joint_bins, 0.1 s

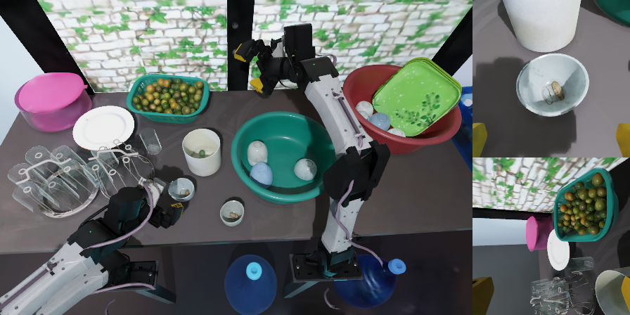R joints 15 110 120 -41 -33 59, 482 -86 362, 56 72 -42, -8 -46 -88, 94. L joints -37 31 18 -23 -4 -2, 198 176 112, 68 -42 -60, -53 -85 -2, 93. Camera -147 -27 854, 55 -3 -84, -4 -100 0

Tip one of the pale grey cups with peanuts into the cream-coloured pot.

128 128 128 128 128 128 254 128 132 127 132 127 127 255
